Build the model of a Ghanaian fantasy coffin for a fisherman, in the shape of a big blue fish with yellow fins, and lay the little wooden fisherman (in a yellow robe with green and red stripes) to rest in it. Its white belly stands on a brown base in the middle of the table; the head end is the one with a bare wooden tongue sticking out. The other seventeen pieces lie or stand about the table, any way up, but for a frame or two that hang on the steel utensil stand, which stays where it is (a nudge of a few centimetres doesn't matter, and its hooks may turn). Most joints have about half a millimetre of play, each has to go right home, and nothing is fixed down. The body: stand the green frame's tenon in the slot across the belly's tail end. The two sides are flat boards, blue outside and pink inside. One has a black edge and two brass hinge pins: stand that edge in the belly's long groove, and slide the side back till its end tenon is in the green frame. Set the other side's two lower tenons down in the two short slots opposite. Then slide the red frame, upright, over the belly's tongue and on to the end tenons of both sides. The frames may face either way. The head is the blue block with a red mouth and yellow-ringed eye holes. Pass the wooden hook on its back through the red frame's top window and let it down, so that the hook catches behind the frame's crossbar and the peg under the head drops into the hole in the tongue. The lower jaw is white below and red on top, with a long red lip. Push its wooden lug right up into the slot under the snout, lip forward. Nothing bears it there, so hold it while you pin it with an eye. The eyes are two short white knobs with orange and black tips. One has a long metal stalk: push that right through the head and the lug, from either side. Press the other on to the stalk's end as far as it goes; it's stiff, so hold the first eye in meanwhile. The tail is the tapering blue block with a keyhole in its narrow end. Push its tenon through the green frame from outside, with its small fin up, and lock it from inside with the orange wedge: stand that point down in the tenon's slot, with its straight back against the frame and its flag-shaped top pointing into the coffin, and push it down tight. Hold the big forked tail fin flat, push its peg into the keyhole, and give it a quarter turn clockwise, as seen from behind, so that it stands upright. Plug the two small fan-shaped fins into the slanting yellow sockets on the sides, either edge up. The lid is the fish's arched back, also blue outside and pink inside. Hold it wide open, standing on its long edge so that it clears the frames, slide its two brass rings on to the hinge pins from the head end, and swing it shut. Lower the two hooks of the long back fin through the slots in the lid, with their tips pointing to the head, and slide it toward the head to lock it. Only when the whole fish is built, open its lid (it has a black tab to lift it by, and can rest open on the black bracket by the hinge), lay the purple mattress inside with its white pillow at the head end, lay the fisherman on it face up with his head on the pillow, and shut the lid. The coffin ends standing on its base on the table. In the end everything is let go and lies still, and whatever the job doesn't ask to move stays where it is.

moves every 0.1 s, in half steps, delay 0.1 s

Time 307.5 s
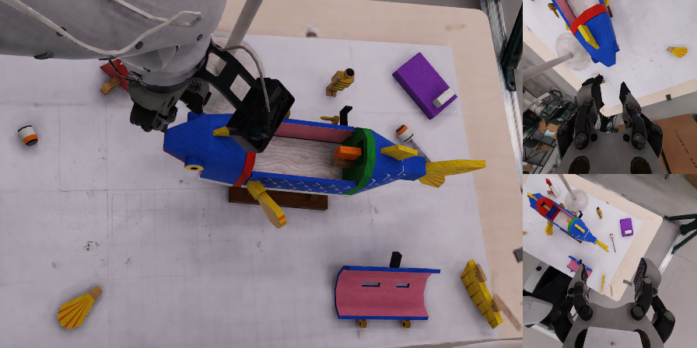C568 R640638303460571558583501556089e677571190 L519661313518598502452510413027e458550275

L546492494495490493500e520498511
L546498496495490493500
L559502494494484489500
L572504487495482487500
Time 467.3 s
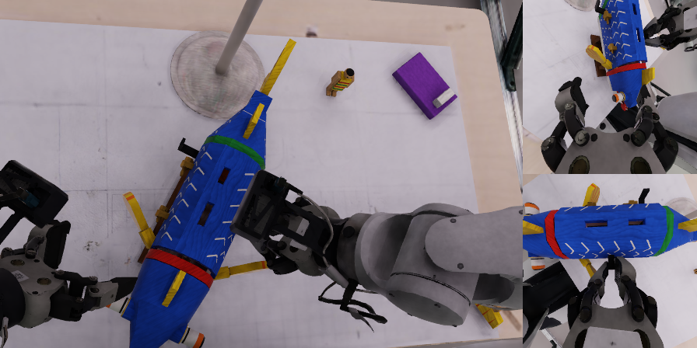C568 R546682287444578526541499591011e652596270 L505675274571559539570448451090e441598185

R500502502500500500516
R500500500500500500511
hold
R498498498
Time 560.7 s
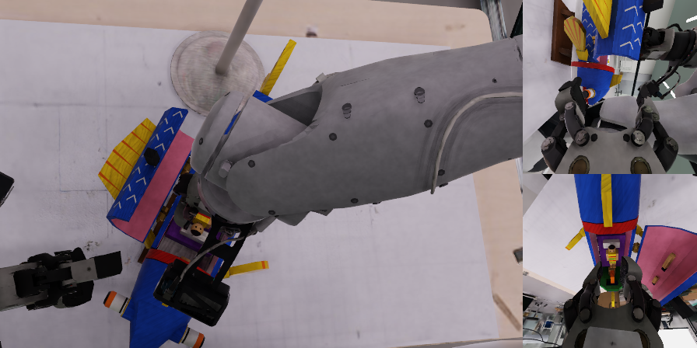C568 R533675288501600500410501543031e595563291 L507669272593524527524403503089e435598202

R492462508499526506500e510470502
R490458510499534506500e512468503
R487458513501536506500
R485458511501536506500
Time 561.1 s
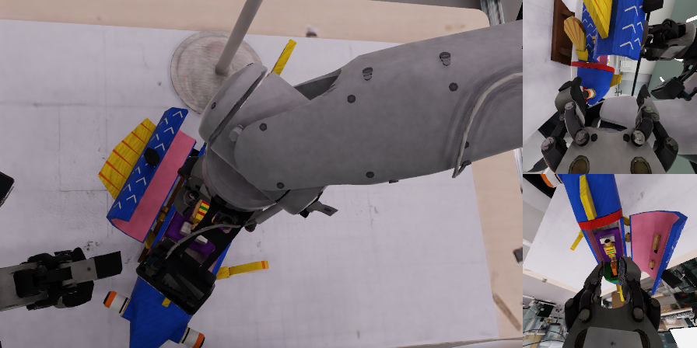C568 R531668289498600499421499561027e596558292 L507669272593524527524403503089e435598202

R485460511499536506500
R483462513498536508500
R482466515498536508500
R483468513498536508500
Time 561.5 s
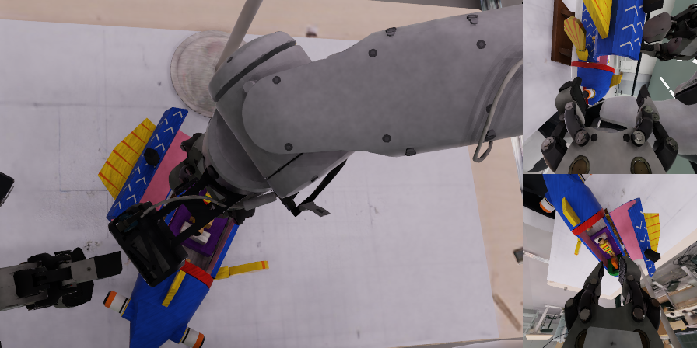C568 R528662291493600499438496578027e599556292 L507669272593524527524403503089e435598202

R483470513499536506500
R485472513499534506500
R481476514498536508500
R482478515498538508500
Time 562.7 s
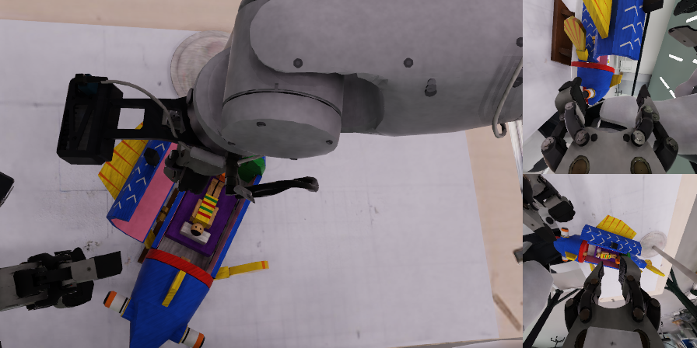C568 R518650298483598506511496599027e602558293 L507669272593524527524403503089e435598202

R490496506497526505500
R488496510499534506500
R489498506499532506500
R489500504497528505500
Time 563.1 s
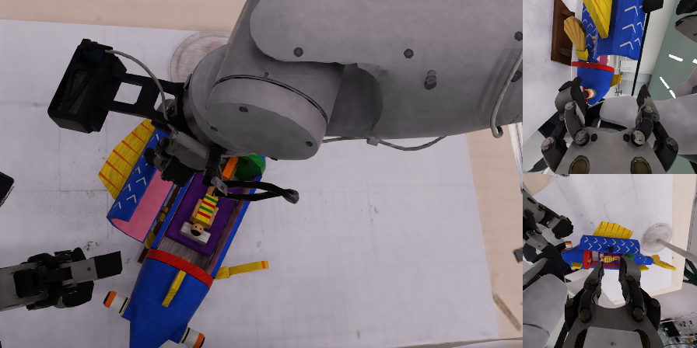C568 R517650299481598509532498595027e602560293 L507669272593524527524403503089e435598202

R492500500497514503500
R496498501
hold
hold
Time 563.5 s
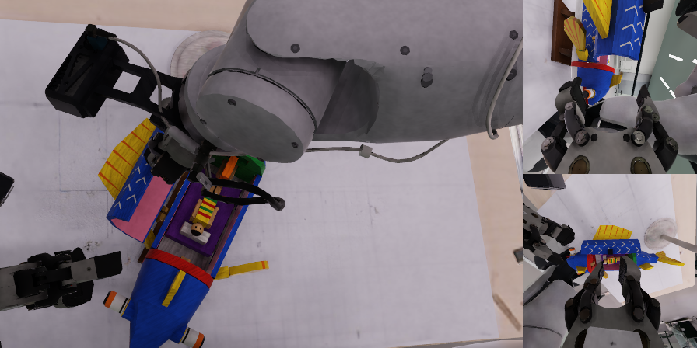C568 R516650300480598509541500591027e602562293 L507669272593524527524403503089e435598202

R496510501
R493524503
R494530501
R496528499
R496522499
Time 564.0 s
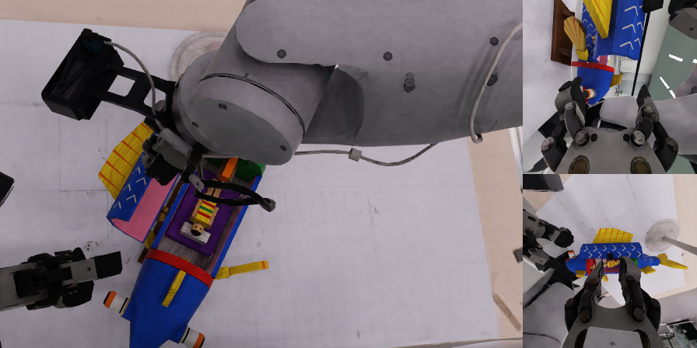C568 R515654300480597509541500591027e601564292 L507669272593524527524403503089e435598202

R498512500
R498510500
R498514502
R498518500502500500500
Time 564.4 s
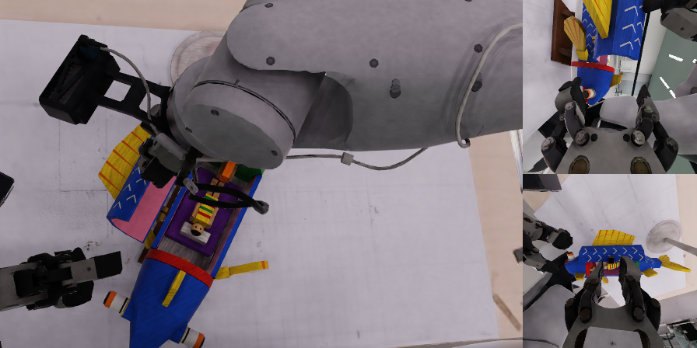C568 R514657300480597509541500591027e600566292 L507669272593524527524403503089e435598202

R498516500
R498512500
R500506500500500500495
R500502500500500500495
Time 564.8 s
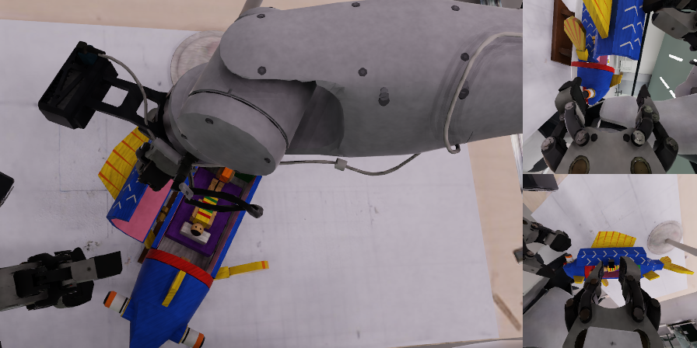C568 R514659300479597510541500591026e599567292 L507669272593524527524403503089e435598202

R500502500500500500495
R500502500500500500495
R500500500500500500495
R500500500500500500495
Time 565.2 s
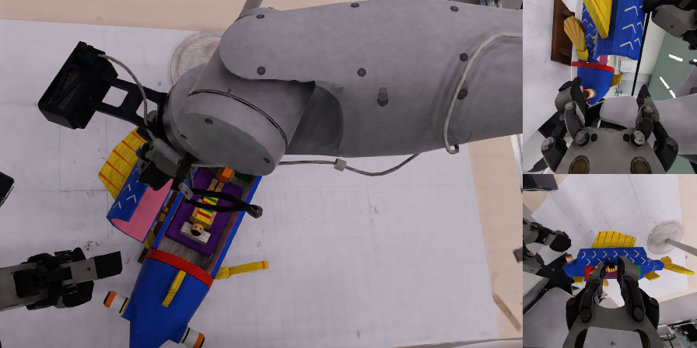C568 R514659300479597510541500591019e599567292 L507669272593524527524403503089e435598202

R500500500500500500495
R500500500500500500495
R500500500500500500495
R500500500500500500495
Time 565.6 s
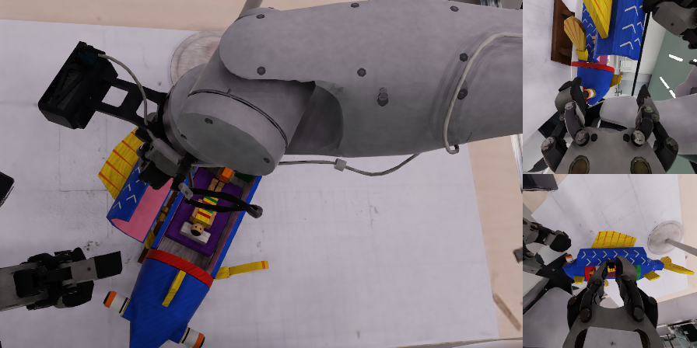C568 R514659300479597510541500591013e599567292 L507669272593524527524403503089e435598202

R500500500500500500495
R500500500500500500495
R500500500500500500495
R500500500500500500495
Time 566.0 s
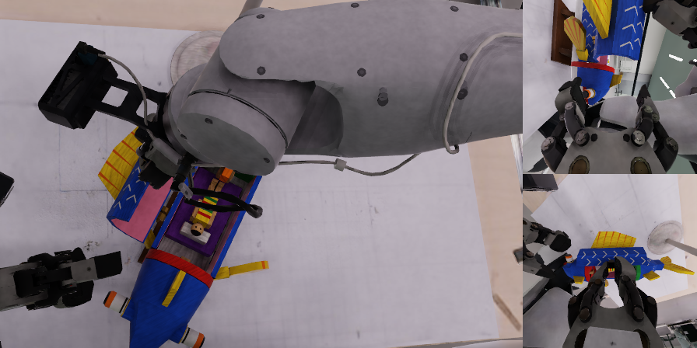C568 R514659300479597510541500591010e599567292 L507669272593524527524403503089e435598202

R500500500500500500508
hold
hold
hold
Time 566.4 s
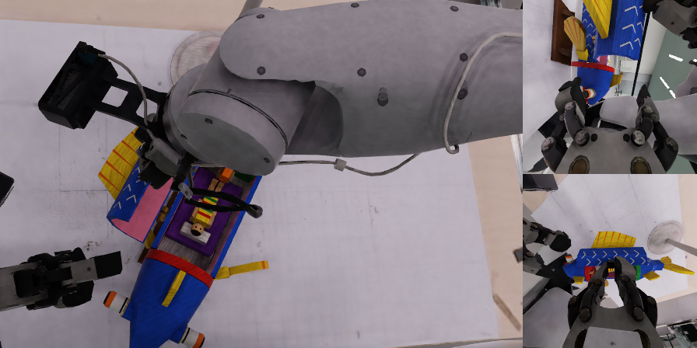C568 R514659300479597510541500591010e601567292 L507669272593524527524403503089e435598202

R526494491505500507500
R551486483507500514500
R569490476507498516500
R571498477505500513500
R572512473505500513500
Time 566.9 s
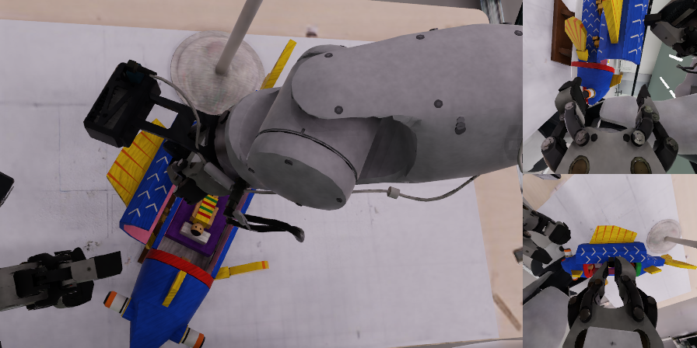C568 R522657297469594514541500591010e613567293 L507669272593524527524403503089e435598202

R570520472505500513500
R568532470505500513500
R566540471505502513500
R563552473503502513500
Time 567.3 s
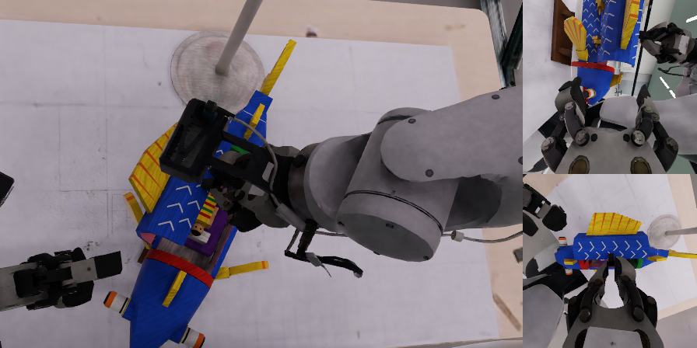C568 R533660292458589520540499592010e629570291 L507669272593524527524403503089e435598202

R557558474503502513500
R548562478504502511500
R537558481502500509500
R525542489501500506508e528534477
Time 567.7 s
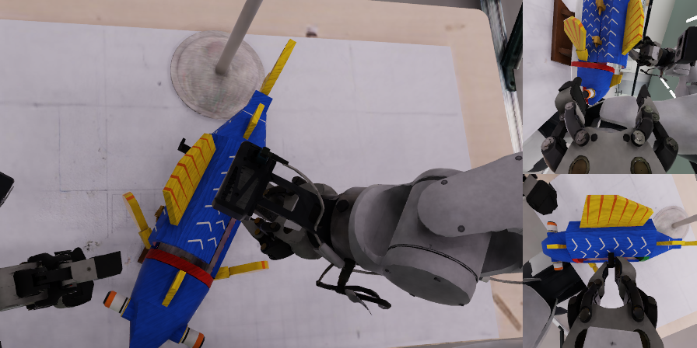C568 R542670288449583523541499591011e640576286 L507669272593524527524403503089e435598202

R518534494501502506500e521530480
R511530494501502506500
R509526496501500504500
R506522499502500502500
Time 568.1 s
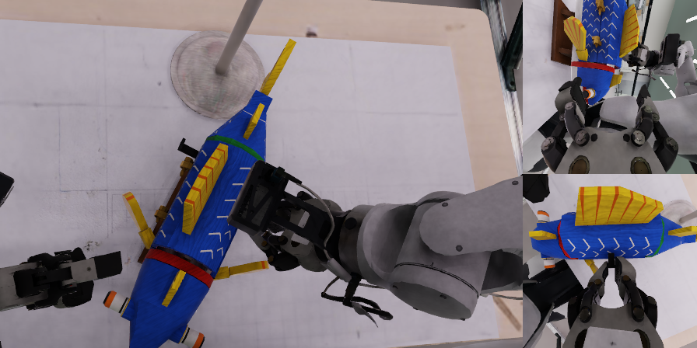C568 R545677287446580524541500591011e644581283 L507669272593524527524403503089e435598202

R504518499503500503500
R504516499
R502516498
R502516500
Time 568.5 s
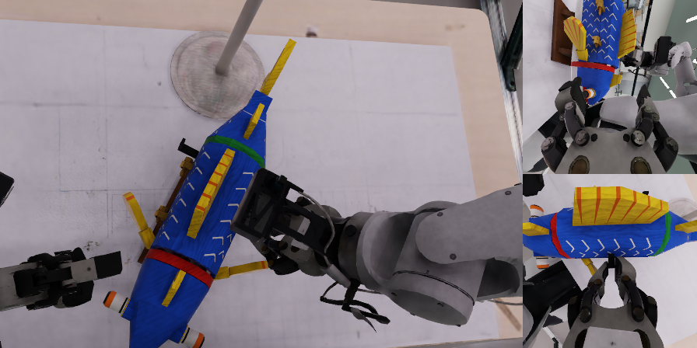C568 R546680287444579525541500591011e644584282 L507669272593524527524403503089e435598202

R500516500
R500510500
hold
hold
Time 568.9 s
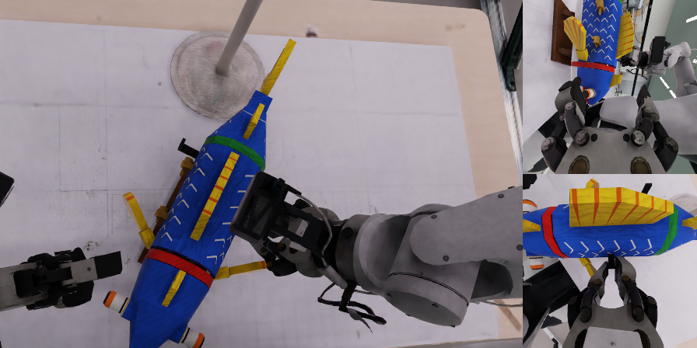C568 R546683287445579525541500591011e644585282 L507669272593524527524403503089e435598202

hold
hold
R498500500500500502516
R498500500500500502516
R502500500500500500511
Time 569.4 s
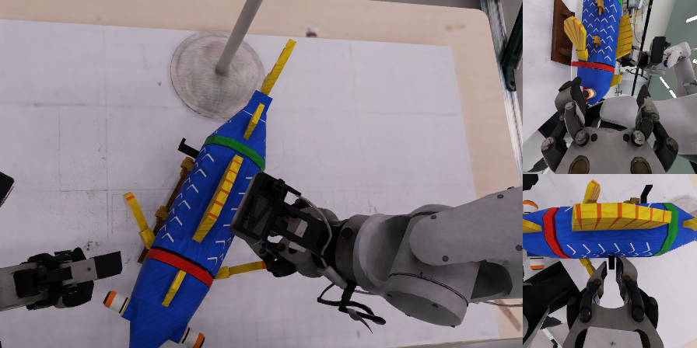C568 R546683287444579525541500591020e644585282 L507669272593524527524403503089e435598202

hold
hold
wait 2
R509488498 L487476495
R516478493 L473450492
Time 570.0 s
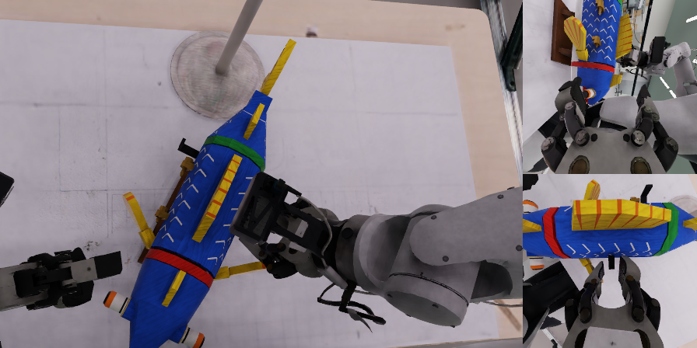C568 R546682287444579525541500591026e644585281 L506668272593524527524403503089e435597202

R520474492 L454450488
R522474493 L446462484
R522472493 L466482488
R523472491 L489494495
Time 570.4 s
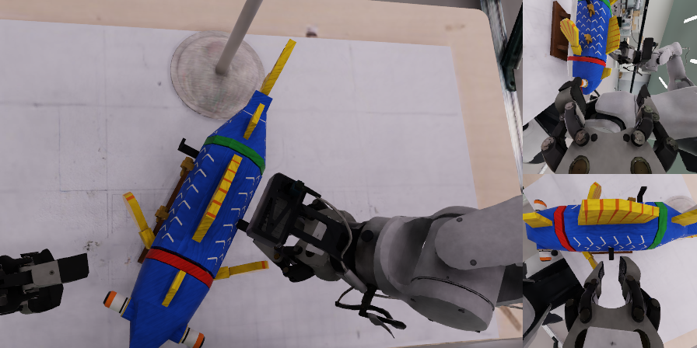C568 R549677285444579525540500591026e649581280 L498660270593524528524403503089e429588201

R525460489
R525452489
R520458494 Le506508489
R513466497 Le507508487
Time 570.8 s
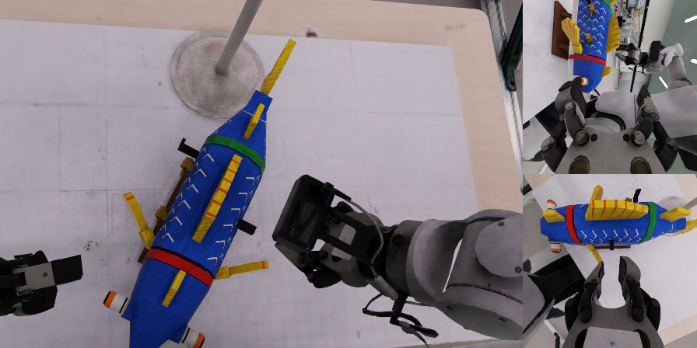C568 R554669283444579525540500591026e654576278 L497660269593524527524403503089e429587200

R511470496
R509474498
R507480497
R505484497
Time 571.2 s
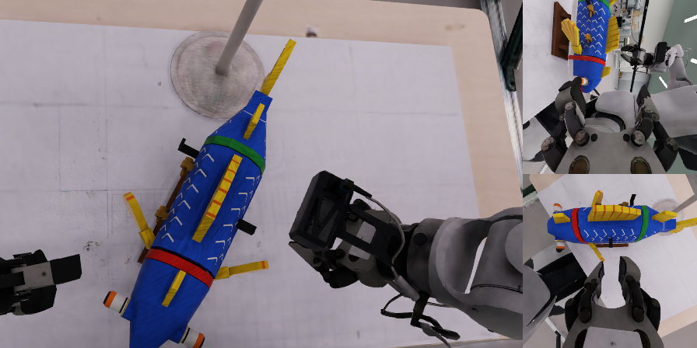C568 R556664282444579525541500591026e658572277 L497659269593524528524403503089e430588199

R505484497
R507486497
R507486497
R505488497 Le506508491
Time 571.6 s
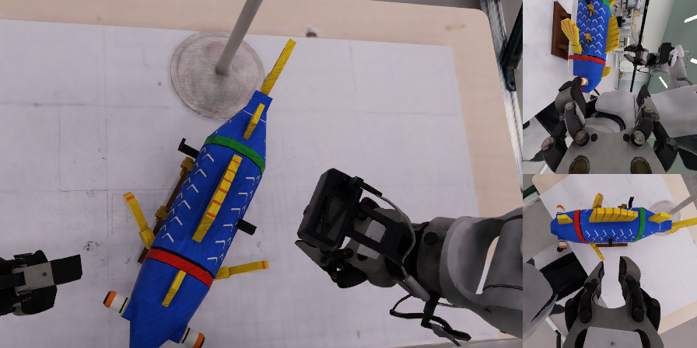C568 R556661282444579526541499591026e659570276 L497659269593524527524403503089e430588199

R502492498 Le506508491
Re506504493
Re505506495
hold
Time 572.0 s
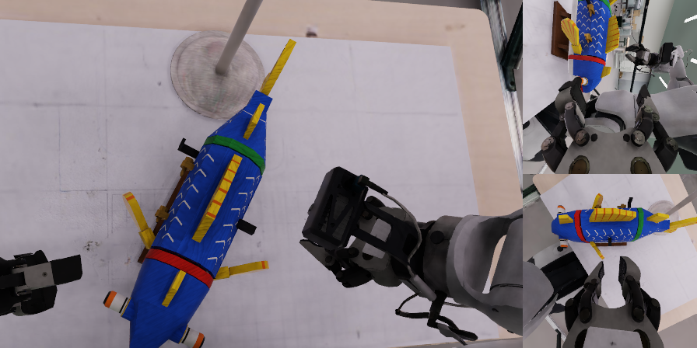C568 R557659282444579526541499591026e660569275 L497659269593524527524403503089e430589198

R499500496
hold
hold
hold
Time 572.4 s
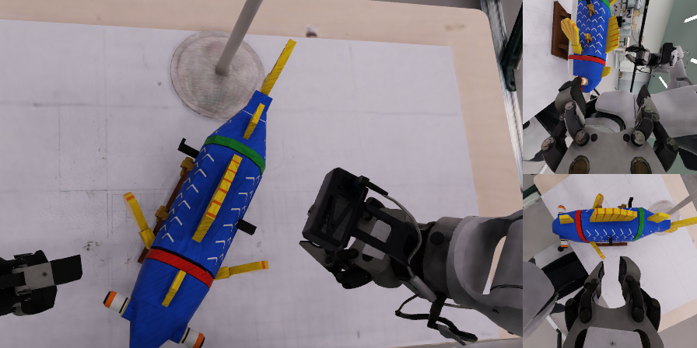C568 R557659282444579525541500591026e661570275 L497659269593524527524403503089e430589198

hold
hold
hold
hold
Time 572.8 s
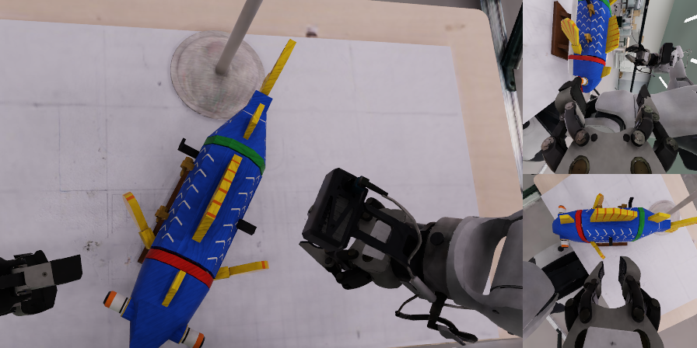C568 R557659282444579525541500591026e661570275 L497659269593524527524403503089e430589198

hold
hold
hold
hold
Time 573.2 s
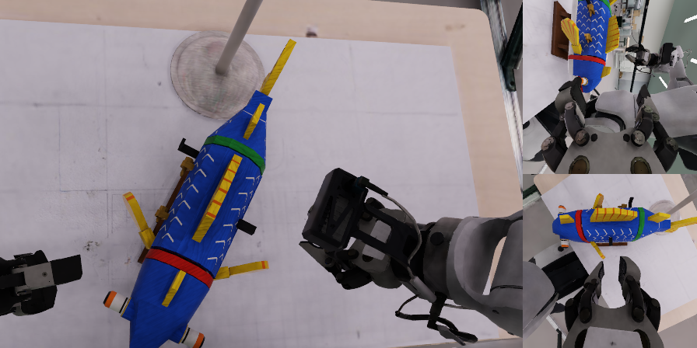C568 R557659282444579525541500591026e661570275 L497659269593524527524403503089e430589198

hold
hold
hold
hold
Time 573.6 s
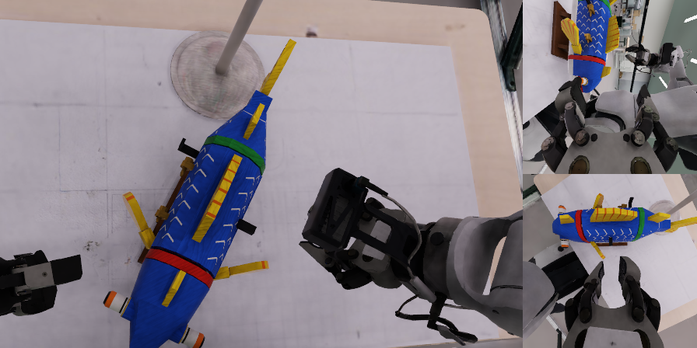C568 R557659282444579525541500591026e661570275 L497659269593524527524403503089e430589198

done
